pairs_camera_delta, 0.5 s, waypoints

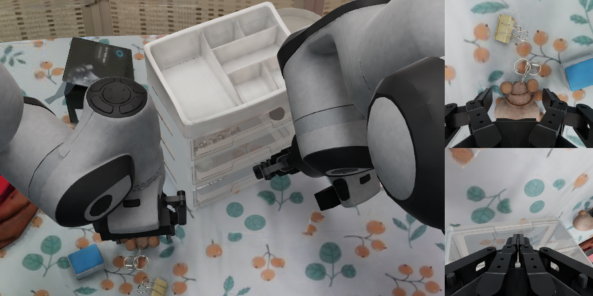R 66 33 1112, -55 24 80, -74 29 -60, 2. L -120 129 1083, 0 57 82, -99 9 -6, 67. Camera 965, 0 -61 -79

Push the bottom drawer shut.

R: position x=+34 y=+1 z=-50 rotation rx=-0.4 ry=+1.1 rz=+0.4 grip=-1 | L: position x=-15 y=-48 z=-64 rotation rx=-0.2 ry=-0.5 rz=-0.2 grip=-1
